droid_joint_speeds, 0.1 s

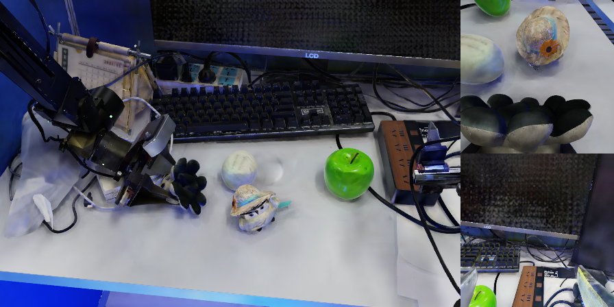R joints -4 6 2 11 -7 -5, 249 -297 215, 99 7 9, 6 -99 11, 88. L joints -11 114 55 -21 62 80, 295 89 26, -11 -88 -47, -99 12 2, 48. Camera -223 -42 565, 75 7 -66, 9 -100 0

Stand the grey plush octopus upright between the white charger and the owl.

[0.00, 0.00, 0.00, 0.00, 0.00, 0.00, 0.00, -0.05, -0.28, -0.02, -0.12, -0.15, -0.23, 0.52]
